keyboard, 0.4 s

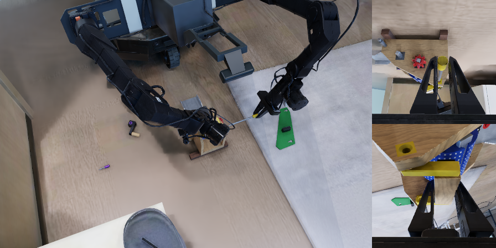R 83 968 583, 20 88 43, -36 -34 87, 24. L 286 983 636, -46 87 -19, 38 0 -93, 11. Camera 1129, 0 86 52, 100 0 0

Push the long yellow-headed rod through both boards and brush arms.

R> f3 x13 L> x11
